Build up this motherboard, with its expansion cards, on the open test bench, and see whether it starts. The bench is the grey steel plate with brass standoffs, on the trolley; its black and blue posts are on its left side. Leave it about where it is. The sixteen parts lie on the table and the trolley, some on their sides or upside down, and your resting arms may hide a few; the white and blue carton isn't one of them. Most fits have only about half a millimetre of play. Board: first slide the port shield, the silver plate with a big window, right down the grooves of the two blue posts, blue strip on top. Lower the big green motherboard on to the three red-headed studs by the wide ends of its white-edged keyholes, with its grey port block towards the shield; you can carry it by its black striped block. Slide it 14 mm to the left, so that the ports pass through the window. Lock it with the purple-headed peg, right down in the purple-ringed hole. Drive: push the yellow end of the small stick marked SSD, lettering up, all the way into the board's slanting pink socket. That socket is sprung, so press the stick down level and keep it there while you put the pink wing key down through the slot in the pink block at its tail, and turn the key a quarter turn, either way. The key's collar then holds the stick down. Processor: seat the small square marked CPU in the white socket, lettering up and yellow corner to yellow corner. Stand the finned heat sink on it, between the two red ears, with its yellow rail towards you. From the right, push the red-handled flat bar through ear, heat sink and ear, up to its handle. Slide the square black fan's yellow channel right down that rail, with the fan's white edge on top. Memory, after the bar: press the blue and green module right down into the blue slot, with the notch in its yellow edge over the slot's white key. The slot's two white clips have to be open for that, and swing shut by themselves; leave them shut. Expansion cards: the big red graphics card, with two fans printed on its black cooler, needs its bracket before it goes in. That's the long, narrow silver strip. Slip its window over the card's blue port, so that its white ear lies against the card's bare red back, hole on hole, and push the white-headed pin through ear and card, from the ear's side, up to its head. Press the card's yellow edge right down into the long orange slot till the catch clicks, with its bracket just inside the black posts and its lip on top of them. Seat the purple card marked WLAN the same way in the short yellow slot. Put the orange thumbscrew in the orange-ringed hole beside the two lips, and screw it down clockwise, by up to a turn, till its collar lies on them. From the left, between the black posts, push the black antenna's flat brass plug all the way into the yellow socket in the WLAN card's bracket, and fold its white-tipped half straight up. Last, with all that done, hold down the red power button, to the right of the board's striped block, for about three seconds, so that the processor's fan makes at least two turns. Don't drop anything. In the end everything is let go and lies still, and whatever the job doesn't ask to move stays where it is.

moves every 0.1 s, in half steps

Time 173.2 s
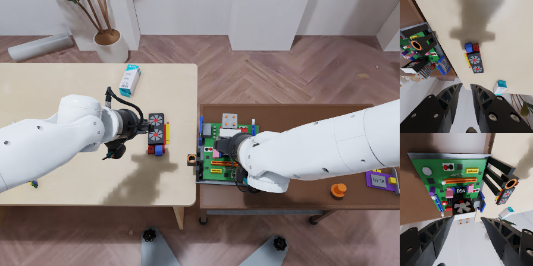C559 R522665345482579559403477502050e578553284 L459661356526581553404516523023e400580261

R498448498487496523462 L442516468500480506500
R498446500489496523481 L442518468502482506500
R498446500489496521492 L442518468502480506500
R496444500487496521500 L442518466502480506500
R496446504487496521500 L444516468502480506500
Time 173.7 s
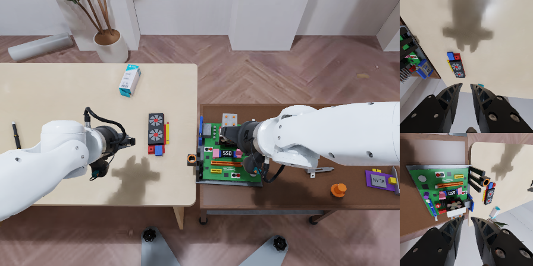C559 R521654343464581546409459502021e592550277 L442666348511581558401510505023e395588247

R497444508487496521500 L442518468502478504500
R497446508487496519500 L442516468504480504500
R495448510487496519500 L440518468504480506500
R493452509487496519500e531514488 L442518468504478506500
R493454509487496519500e530516492 L444520466504478506500
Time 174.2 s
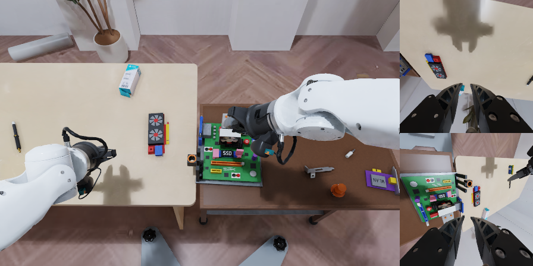C559 R519643343449579532417444505021e600551273 L426670340494579562401505485023e393597234

R490464507483496519500 L442522466504480506500e501510456
R490472507481496519500 L440522466506478506500e501502462
R490474507483496517500 L439524464504478506500
R488482507483496517500 L441526464504478506500
R484486507481494517500 L440522468509478507500
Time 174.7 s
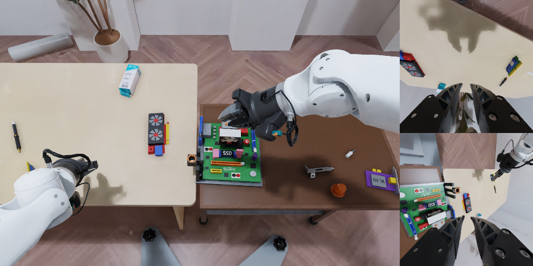C559 R516636343434574516427433512021e602555275 L409675333477573564406501465023e394599224

R486492505481496515500 L444524468506480506500
R482500505485496513500 L444524468502486504500
R480508501485494513500 L438524470502490504500e504494472
R480512501485494511500 L434524468502492502500e504490472
R478518503492498507500 L434526468
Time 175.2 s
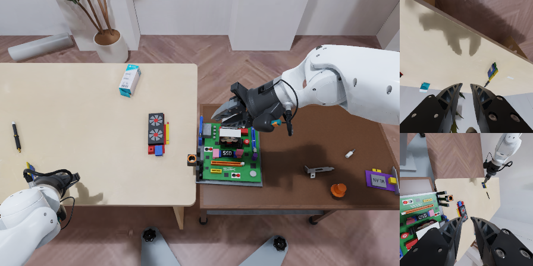C559 R512637344426567503435427520021e599561280 L395681325469570564410500456023e395599216

R474524504e491524519 L432526470
R472526500 L432526472
R482514499 L436526478
R494504498 L443526484
L453524487e497488508
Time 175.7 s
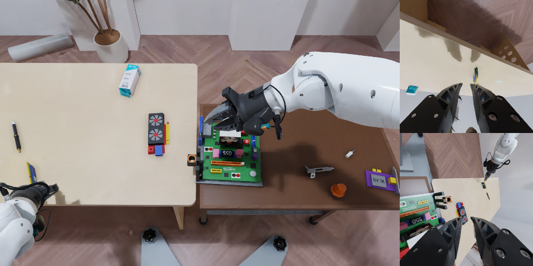C559 R508641344425566502435426520021e598564283 L379687320469570564410500456023e396599212

L463520488e495486510
L477514491
L484514499
L488514507
L491514509
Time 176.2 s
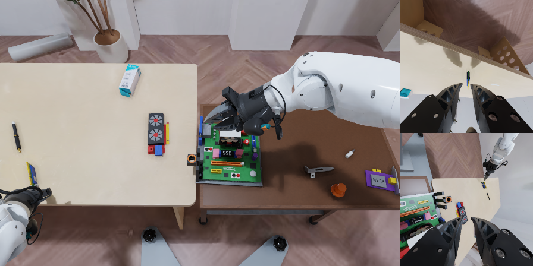C559 R508641344425566502435426520021e598564283 L374691320468571563410499456023e395597215

L493510509
L492510507
L493510509
L493510509
Re506510500 L496506506
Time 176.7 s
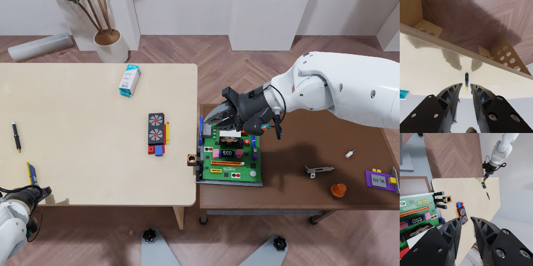C559 R507641344425567503435426519021e598564283 L372693321468571563410499456023e395597219

Re506510500
hold
hold
hold
hold
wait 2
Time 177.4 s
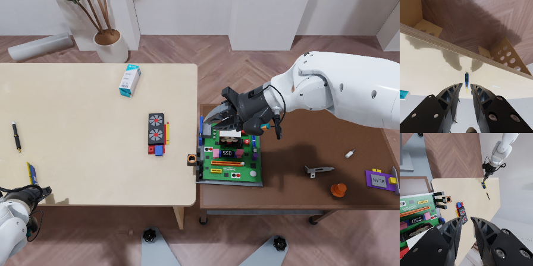C559 R507641344425566502435426520021e599565283 L372693322468571563410499456023e394597220

hold
L497510508
L491520517
L489524521
L489522519
L495514512
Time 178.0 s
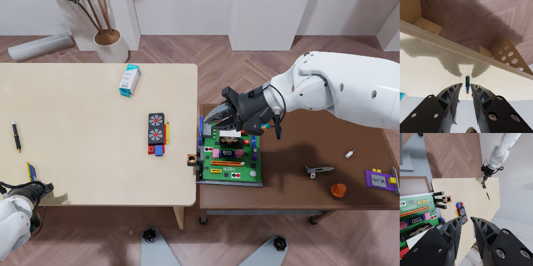C559 R507641344425566502435426520021e599565283 L371698326468571563410500456023e393596229

L495512508
L495512508
L495510508
L494510506
L495510508
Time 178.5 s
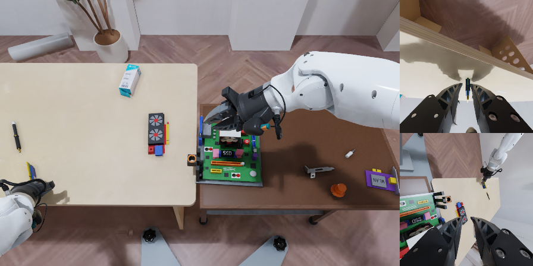C559 R507641344425566502435426520021e599565283 L369700329468570564410500455023e393595235

L494512506
L494512504
L496510500500500500476
L498504498500500500476
L500504496498500500489
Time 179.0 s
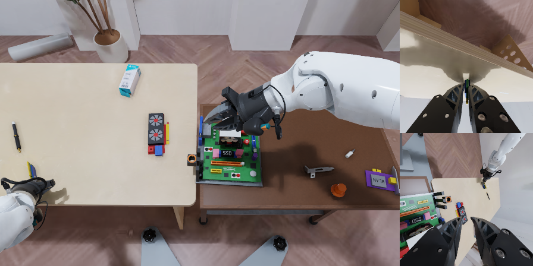C559 R507641344425566502435426520021e599565283 L369701330469570564410501456009e394594240

L500504496498500500492
L500504496498500500492
L500504496498500500492
L500504496
L500504496
L502504496
L502502496
L500502496
L500502496
L502502496
L502502496
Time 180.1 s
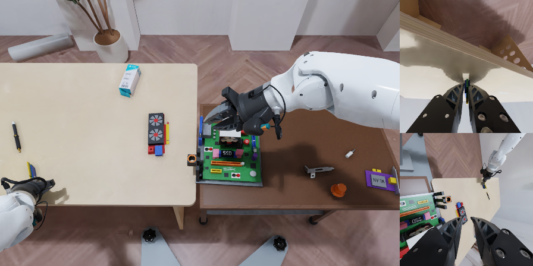C559 R507641344425566502435426520021e599565283 L369701330468570564410500456009e394594239

L500502498
hold
L500482498
L500460498
L503446508509498487492
L505440522516498477492
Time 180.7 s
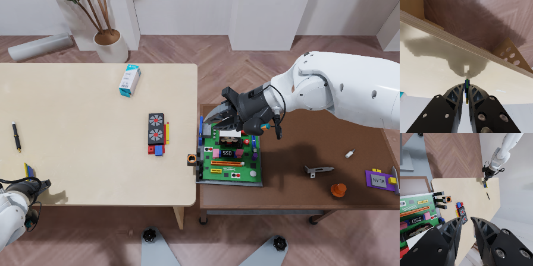C559 R507641344425566502435426520021e599565283 L369697328473573563411505456009e394597228

L507440518516496471492
L511436517518496467492
L521428521518494467492
L527426520516492467492e508500463
L544420525516494467492e506496470
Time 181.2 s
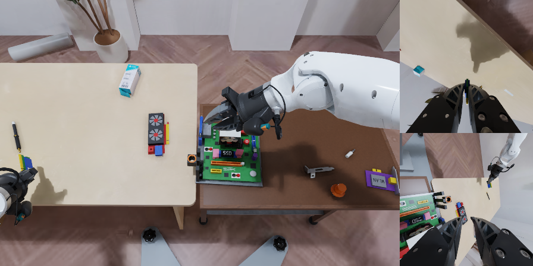C559 R507641344425566502435426520021e599565283 L376682330492571570420537454009e396600216

L551424519514494467492
L563424518512492465492
L574422521512492465492
L572430523514494473492
L563444520513496477492e503494488
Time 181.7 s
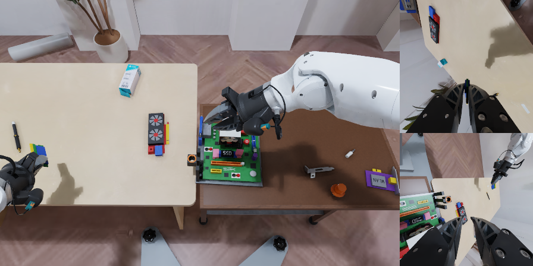C559 R507641344425566502435426520021e599565283 L394667333508565576438563453009e398601209

L559452518509496479492e502490494
L535470512505498490492
L539472509507498487492
L551468511509494481492
L567462514509496479492
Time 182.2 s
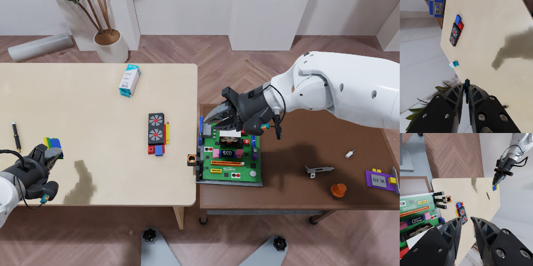C559 R507641344425566502435426520021e599565283 L407660335516559579451574454009e399601207

L543474511505498488492
L541476509507498487492e498492502
L555474510509498481492e498490502
L569474509509500479492
L541482507505498488492
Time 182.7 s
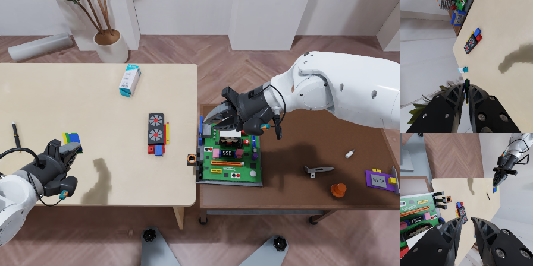C559 R507641344425566502435426520021e599565283 L421656336524553582464583457009e399600207

L543482507507498487492
L557478510511498481492
L573478509511500477492
L543484509505500488492e495492512
L545484509507502485492e493488516
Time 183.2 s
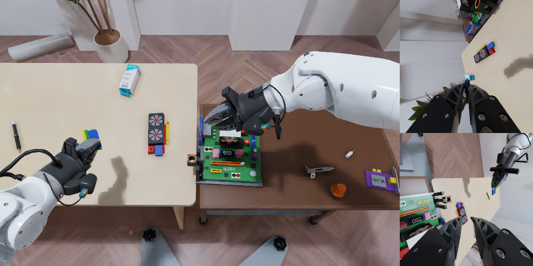C559 R507641344425566502435426520021e599565283 L434652337531544585477590462009e398601208

L557484508511500479492
L565488506509502479492
L567486506509504477492
L569484509512504475492
L559488506511502479492e489488541
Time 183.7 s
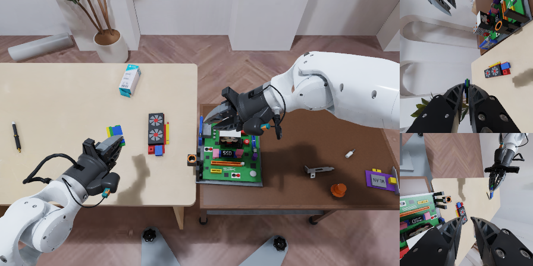C559 R507641344425566502435426520021e599565283 L451649338541529587497595470009e396600215

L559490506509504477492e487484551
L567492506510506475492
L550498505507504482492
L550496505509506479492
L561490508512506473492
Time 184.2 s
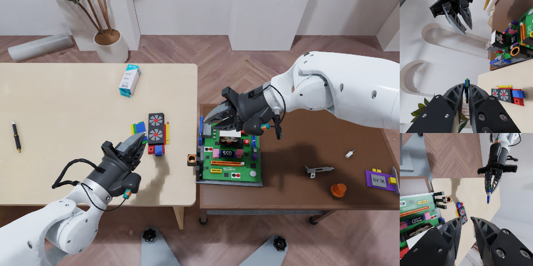C559 R507641344425566502435426520021e599565283 L466647339549511586518596478009e394596231

L544498505507506484492
L546498505507508484492
L557490508512510473492
L574500503510516473492
L570504503510514471492e543522609
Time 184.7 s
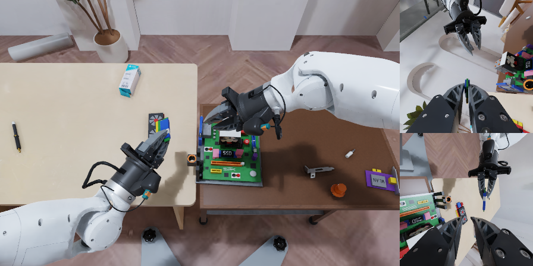C559 R507641344425566502435426520021e599565283 L481645339557490582539590483009e399592260

L570500503510516469492e544540587
L562502504508516471492
L538500505507508484492
L530498504505508488492
L532494504505508484492
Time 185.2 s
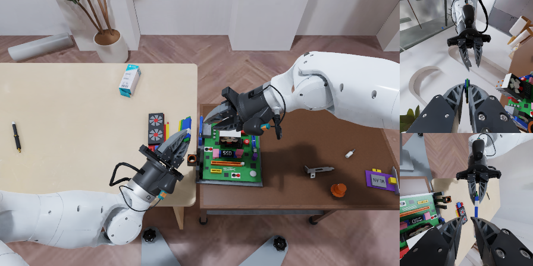C559 R507641344425566502435426520021e599565283 L493645339562474574556581482009e407600275

L532494506507508485492
L524496504505506490492e508530503
L518494505503506492492e502528494
L512494505503504492492
L514494505506504494492
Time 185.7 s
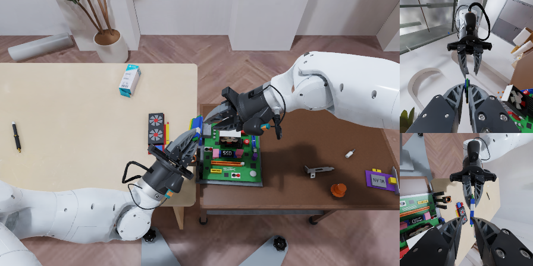C559 R507641344425566502435426520021e599565283 L499645340563467570562576480009e411606277

L516494503504504494492
L516494503504504494492e506522498
L516494505504504494492e504526494
L506496506
L500496504
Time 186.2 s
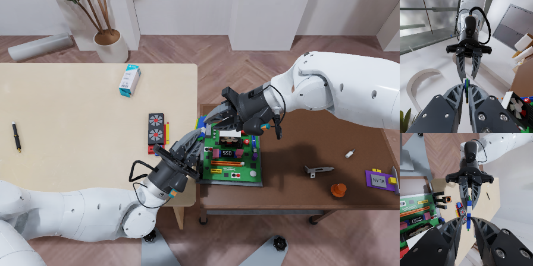C559 R507641344425566502435426520021e599565283 L502645340564463568565573479009e412609277

L500494504
L500494504
L502494504
L502494504
L500496502
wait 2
R490508501
R482514499498502500500
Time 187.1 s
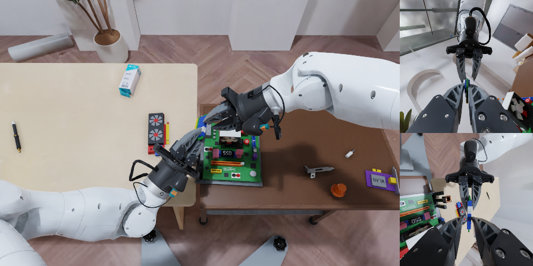C559 R507642344425566503435426520021e598565283 L502644340564463568565573479009e412609277

R480516497
R484514499
R486512499
R486512501
R490508501
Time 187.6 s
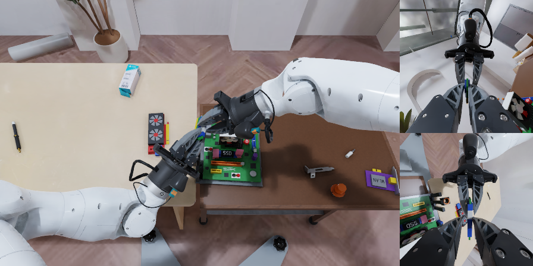C559 R503645344425566503435427521021e596567285 L502644340564463568565573479009e412609277

R490508501
R488508501
R490508501
R496504500500500500479
R498502500500500500479
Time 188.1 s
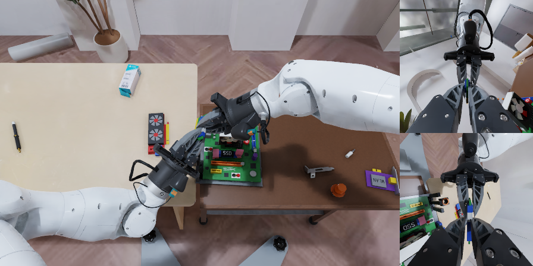C559 R502646344425566503436426521009e595568286 L502644340564463567565573479009e412609277

R498502500500500500491
R498502500500500500492
R498502500500500500492
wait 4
L500498500500500500514
L500500500500500500511
L489506487500500500508
L476516474
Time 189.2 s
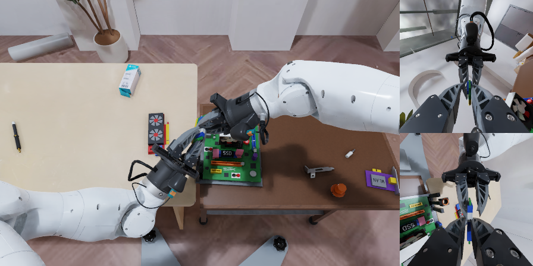C559 R501646344425566503436426521009e595568286 L500644339563462567565573481018e411609276

L468526466e475514462
L468526466e475516460
L468526468494500502500
L472524470490500505500
R516502505500500496492 L485524485481500511500
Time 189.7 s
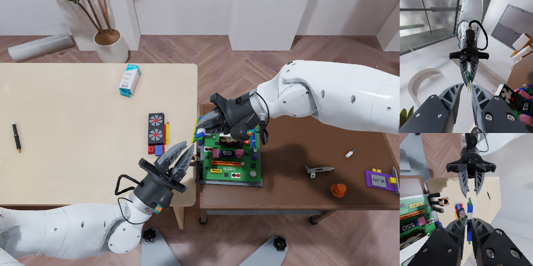C559 R502647344426567502435427521009e595568286 L493650332565467569563574476018e406609269

R531506508501500490492 L498524498471500516500
R539506511501500488492 L513514519471500518500e478472471
R539500513503500490492 L526512532471500518500e487480483
R539502515503500490492 L535506546473498516500
R539502513501498490492 L542506551473500514500
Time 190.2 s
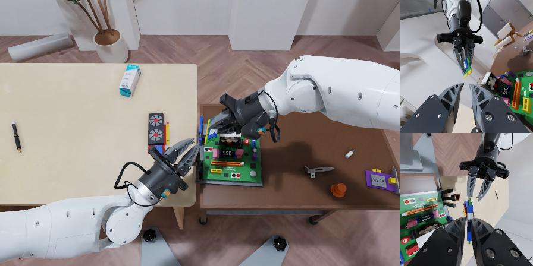C559 R510650345432574502428433520009e596566285 L498656339567499574551574456018e402604265

R549506517503498486492 L544506551473500514500
R559510520505498482492 L541506549475500516500
R568512522503498480492e512504495 L532502532483500511500
R570514525503498478492e510508497 L519498519490500507500
R566518524503498480492 L513506513488500507500
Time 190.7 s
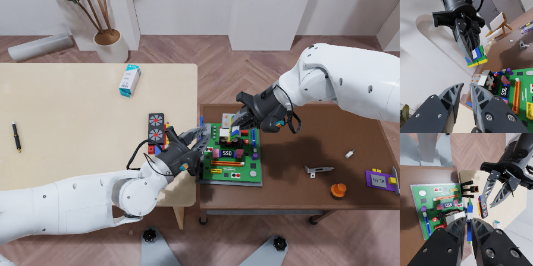C559 R526653350447585502417447516009e596566285 L506658348565519573543570443018e405601271

R539516513501500488492 L509502509492500503500
R539522515501498484492 L504498504
R552532523500496476492
R552532525500498476492
R544540529500496474492
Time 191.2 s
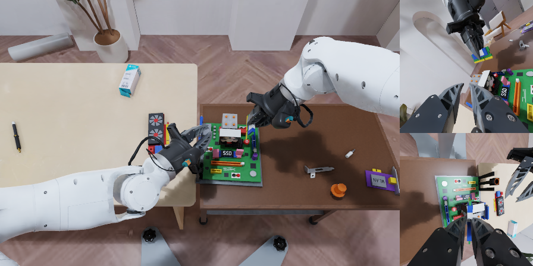C559 R538660355463593502408463514009e593567287 L506658349565521573543569442018e405601271

R540548533500494470492
R530542526500496476492e469530522
R522546523500496476492e466536524
R516556527500496472492
R507548520499494478492
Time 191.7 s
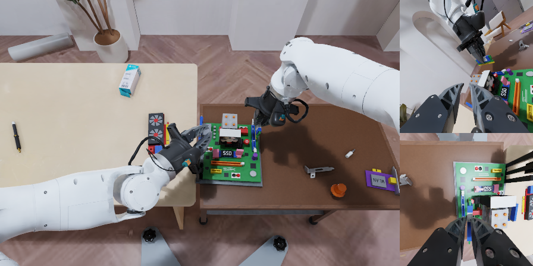C559 R545672362486599501401486509009e582574293 L506658349565521573543569442018e405601271

R505544510499496482492
R507542508499498482492
R500542502499496484492
R500532502499498488492
R502526502499498492492
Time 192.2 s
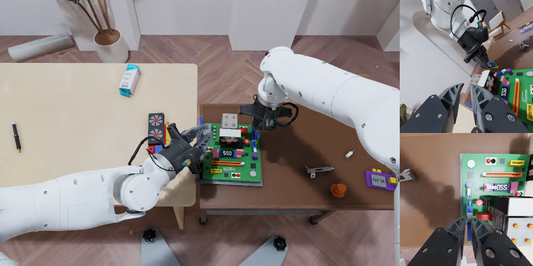C559 R546680364499600500400499507009e574581296 L506658349565521573543569442018e405601271

R500522502
R500520500
R500518498
R500516498
R500516500
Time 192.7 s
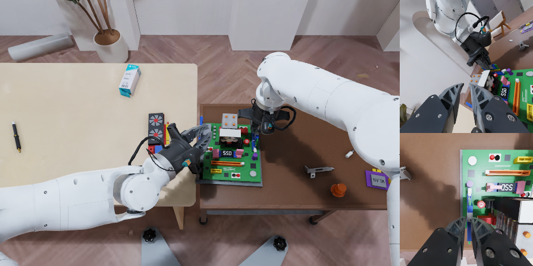C559 R546685364500600500400500506009e573584297 L506658349565521573543569442018e405601271

R500514500
R500508500e506512500
R500504500e506508500
hold
hold
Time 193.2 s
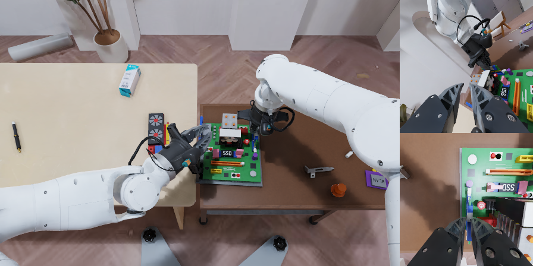C559 R546686364501600500400500506009e573585297 L506658349565521573543569442018e405601271

hold
R502506502
R502508502502502502492
R500508500
R500508498
R500506500
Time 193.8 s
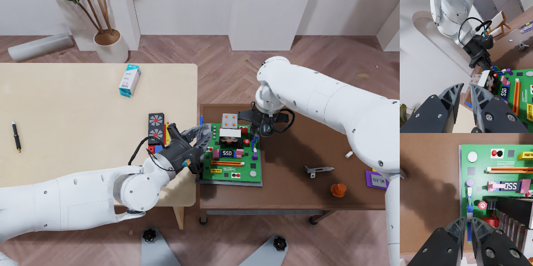C559 R546687364500600501400500507009e574586297 L506658349565521573543569442018e405601271

R500508500
R500508500
R498508500
R498506500
R500506498
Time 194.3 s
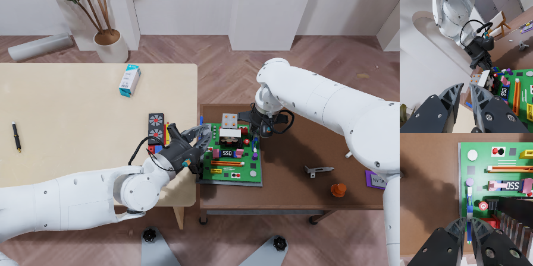C559 R546689364499600501400499507009e573587297 L506658349565521573543569442018e405601271

R500504500
hold
hold
hold
R500508500
R500514498
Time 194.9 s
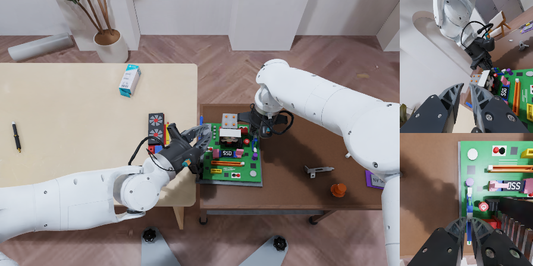C559 R546690364499600501400499507009e573588297 L506658349565521573543569442018e405601271

R500512498
R500508500
R500506500
R500504498
R500504498
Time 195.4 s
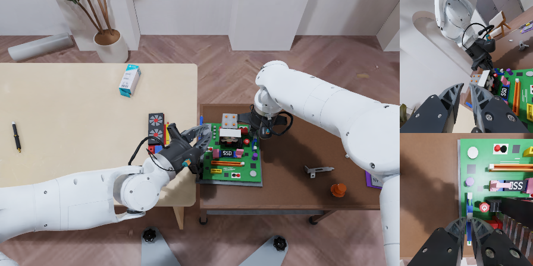C559 R546691364499600501400499507009e573589297 L506658349565521573543569442018e405601272

R500504498
R500504498
R500504498
R500504498
R500504498
R500504498
R500504498
R500504498
R500504498
R500504498
R500504498
R500502500500500500514 L510500495494500496500
R500500500500500500509 L520502493485502493500
R498478498500500500506 L533498486477502489500
R498456498 L537494484471502488500
R506444504504500500500 L543488479469504486500
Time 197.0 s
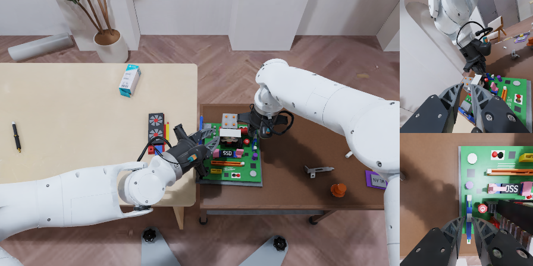C559 R546687363500600501400500507017e575586297 L512659346568530567547552429018e406600273

R514444503506502500500 L543488481469502486500
R536456494506504500500 L543488479471500488500
R557462488508504499500 L543488479471500490500
R549474489506504500500 L531490484481500491500
R549480487 L525490488485500493500e504508506
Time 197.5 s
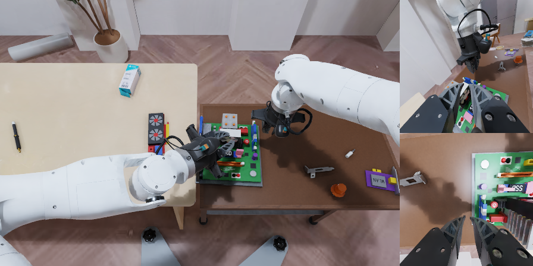C559 R556680360501600505400500510017e585576293 L521657341571539559552529419018e409600276

R559484482504502500500 L525496486480500493500
R573482481506504498500 L531494484478500493500
R543486489 L519496491488500497500
R543488489e545494477 L519496491488500495500
R557490484504502500500e556496470 L523498490482498495500
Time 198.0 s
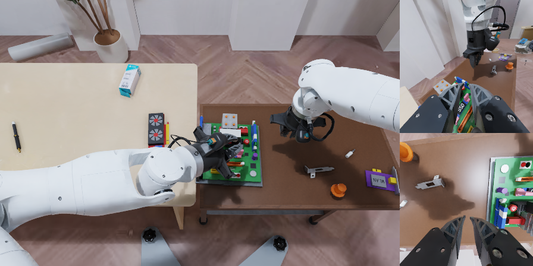C559 R570679356503600508401502511017e595573288 L527657338572545553553512416018e411601278

R569490479506504502500 L527496490480498495500
R541490489 L516496495488498497500
R543492489 L516498499488498497500
R555492484504502500500 L520502497480498495500
R573494479 L526500496478498495500
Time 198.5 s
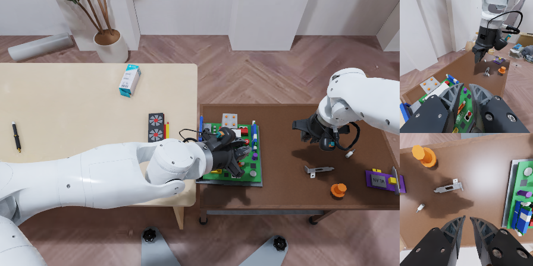C559 R585679351503599511401502513017e606572280 L532658336573551545555495417018e414601282

R543492489 L516498499488498499500
R545494489502502500500 L516500501488498499500
R557494486504502500500 L518506501482496497500e515514511
R571496479 L522506503480496495500e517518513
R543494487 L514506501486496497500
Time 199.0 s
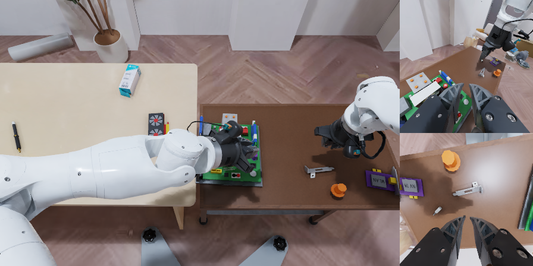C559 R599679347504599512401502514017e614573273 L537659336573555539557481420018e418603285

R543496489504502502500 L512506505490498499500
R555498486 L516512505486498499500
R571500481504504500500 L518514507484496499500
R545496489 L512510505490498499500
R543496489 L513512509
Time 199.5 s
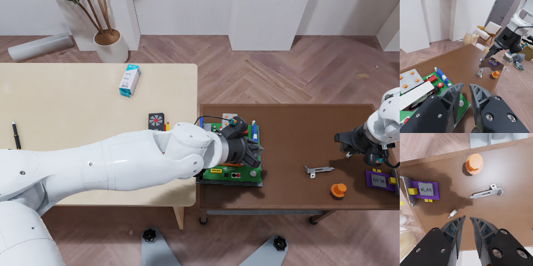C559 R612681343504599514401502515017e621574266 L541661337573558535558473424018e422605288

R555498486504500500500 L519516511
R573502483506504500500 L523520511
R545498489 L515514507
R545498491 L504508502
R557500490504502500500e511500481
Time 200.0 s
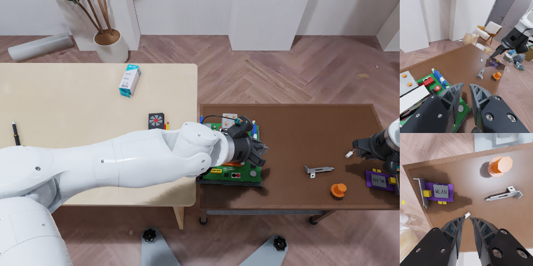C559 R625682339504599516401502516017e625576260 L544664339573558535558472424018e425606290

R575506483506504500500
R549500489
R547502491504504500500
R558504492
R573510485504506500500
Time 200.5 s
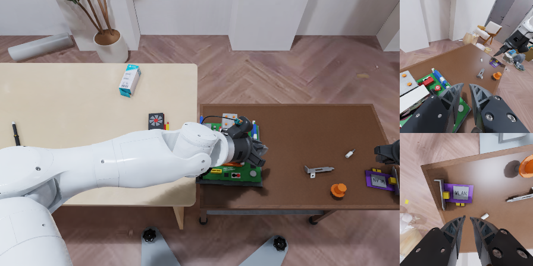C559 R640684336505598520402502517017e628578256 L544664339573558535558472424018e425606290

R547510487
R543516487504504500500
R545518489
R551520485502504500500e500506502
R539516489502504500500e498504506
